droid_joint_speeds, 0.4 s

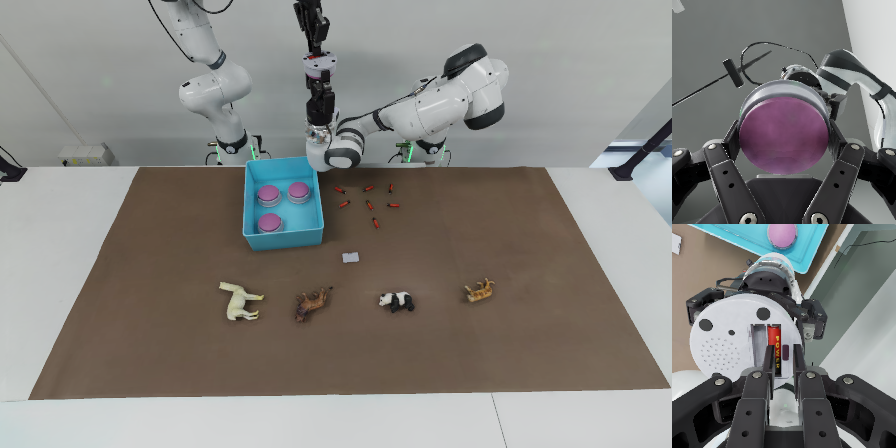R joints 33 -18 14 -90 9 74 113, 237 -52 501, -3 8 -100, -88 -48 -1, 17. L joints 4 50 -68 -127 -115 51 -146, 264 -42 479, 1 1 100, -92 -38 1, 80. Camera 1052 -27 891, -58 3 -81, 2 100 2

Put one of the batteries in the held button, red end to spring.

[-0.01, 0.13, 0.01, 0.27, -0.03, -0.14, 0.03, 0.80, 0.00, 0.00, 0.00, 0.00, 0.00, 0.00, 0.00, 0.55]
